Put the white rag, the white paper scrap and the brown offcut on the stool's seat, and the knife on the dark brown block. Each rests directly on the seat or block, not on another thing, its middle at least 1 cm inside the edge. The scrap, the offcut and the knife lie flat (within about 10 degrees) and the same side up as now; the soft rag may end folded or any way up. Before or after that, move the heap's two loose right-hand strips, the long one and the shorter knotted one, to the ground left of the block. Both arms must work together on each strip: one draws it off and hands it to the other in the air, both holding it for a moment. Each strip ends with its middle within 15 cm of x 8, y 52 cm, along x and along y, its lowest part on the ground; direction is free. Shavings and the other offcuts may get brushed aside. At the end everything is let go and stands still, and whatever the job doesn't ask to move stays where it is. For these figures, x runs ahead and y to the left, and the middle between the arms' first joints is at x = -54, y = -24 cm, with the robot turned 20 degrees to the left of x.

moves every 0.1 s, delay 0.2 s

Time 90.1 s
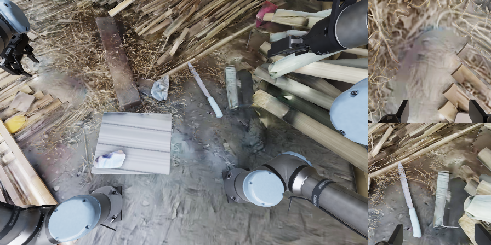C570 R583587341492587548599501514088 L342652363500600500493500400075

L396548459500501500500
L393551452
L416541460
L425537460
L439531465
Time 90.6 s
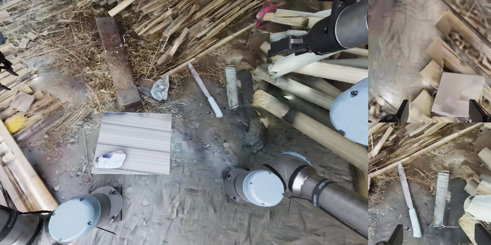C570 R583587341492587548599501514088 L312665353500600500492500400075

L453525471
L468518480
L480511487
L489506493
L494504496
